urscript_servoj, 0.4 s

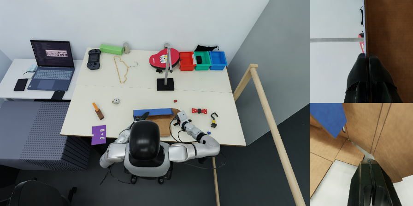R joints -20 -72 59 -8 66 1 -3, 300 -180 18, 71 38 -59, 48 -87 2, 0. L joints 3 28 -30 -20 69 -6 -2, 288 17 100, 77 -63 -1, -2 0 -100, 2. Camera -186 -34 1072, 49 1 -87, 3 -100 1
servoj([-0.3577, -1.2653, 1.0316, -0.1405, 1.1518, 0.0148, -0.0580]) # right
rq_move(255) # right
servoj([0.0522, 0.4957, -0.5232, -0.3426, 1.2101, -0.1050, -0.0320]) # left
rq_move(247) # left

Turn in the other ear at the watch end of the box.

servoj([-0.3906, -1.2614, 1.0346, -0.2324, 1.1687, 0.0710, -0.1229]) # right
servoj([0.0468, 0.5047, -0.5224, -0.3416, 1.1975, -0.1152, -0.0441]) # left
rq_move(255) # left
